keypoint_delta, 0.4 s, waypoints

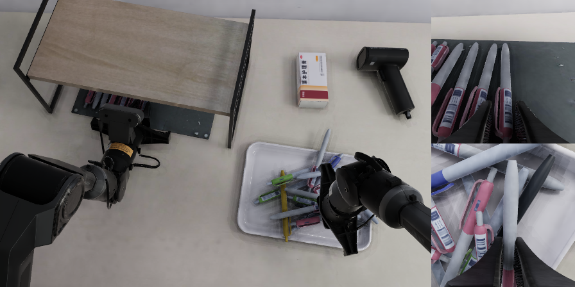R 216 841 183, 1 100 2, 19 2 -98, 9. L -160 861 424, 19 36 91, 98 0 -20, 20. Camera 877, 0 93 37, 100 0 0

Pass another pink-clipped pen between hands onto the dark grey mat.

R499468497503500489500499507 L494474433499500499508500499
